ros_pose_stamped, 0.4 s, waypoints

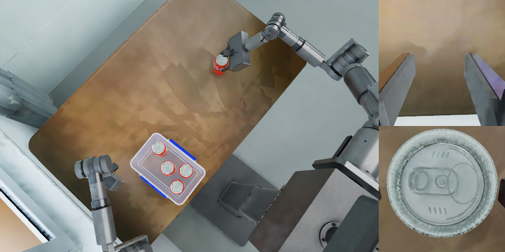R 564 -428 109, 40 33 -85, 64 -77 0, 80. L 599 298 151, -10 0 -100, -99 -3 10, 33. Camera 337 107 1316, 13 -15 -98, -78 -63 0
right_pose: {position: {x: 0.5636, y: -0.4281, z: 0.1089}, orientation: {x: -0.905, y: -0.326, z: -0.255, w: 0.092}}
right_gripper: {position: 0.0800}
left_pose: {position: {x: 0.5995, y: 0.2976, z: 0.1512}, orientation: {x: 0.716, y: -0.697, z: -0.036, w: 0.033}}
left_gripper: {position: 0.0327}

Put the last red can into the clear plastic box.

right_pose: {position: {x: 0.5697, y: -0.4225, z: 0.0985}, orientation: {x: -0.905, y: -0.326, z: -0.256, w: 0.093}}
right_gripper: {position: 0.0410}
left_pose: {position: {x: 0.5994, y: 0.2932, z: 0.1526}, orientation: {x: 0.714, y: -0.698, z: -0.034, w: 0.033}}
left_gripper: {position: 0.0323}
